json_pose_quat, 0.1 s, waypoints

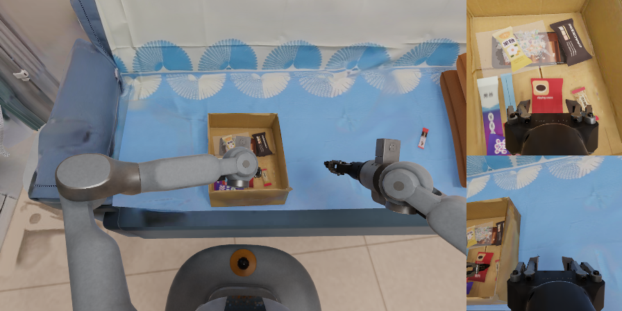R 471 -284 173, 50 19 -85, 0 -98 -22, 44. L 495 -16 30, 28 -9 -96, -11 -99 6, 68. Camera 147 7 966, 41 2 -91, 1 -100 -2
{"right": {"position": [0.471, -0.284, 0.173], "rotation": [0.107, -0.961, 0.028, -0.255], "gripper": 0.044}, "left": {"position": [0.495, -0.016, 0.030], "rotation": [0.037, 0.988, -0.051, 0.144], "gripper": 0.068}}

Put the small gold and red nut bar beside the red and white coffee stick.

{"right": {"position": [0.474, -0.225, 0.174], "rotation": [0.083, -0.968, -0.011, -0.238], "gripper": 0.045}, "left": {"position": [0.495, -0.014, 0.045], "rotation": [0.036, 0.988, -0.047, 0.144], "gripper": 0.072}}
